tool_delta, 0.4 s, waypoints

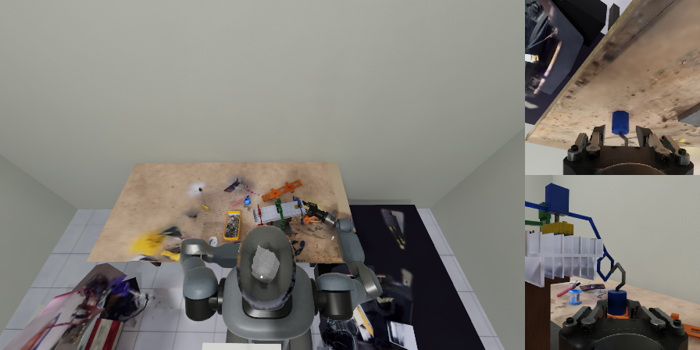R 184 1156 693, -83 0 55, 55 0 83, 26. L 180 1220 450, 64 64 42, -56 1 83, 43. Camera 1254, -2 78 62, 100 3 0

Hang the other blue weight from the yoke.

R500500500500500500474 L502501525499500500501
